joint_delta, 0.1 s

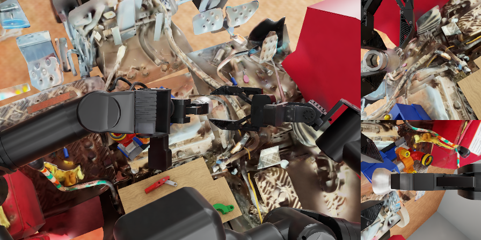R joints 58 -61 -55 -135 -32 -3 38, 381 -243 343, 59 71 -38, 77 -34 54, 64. L joints 75 162 91 -102 -26 -26 -48, 390 -201 359, 25 -61 -75, 59 71 -38, 36. Camera 7 4 1167, 41 -16 -90, -38 -93 0

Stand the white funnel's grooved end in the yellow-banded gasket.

R496482513503501505484501 L500500500500500500500464
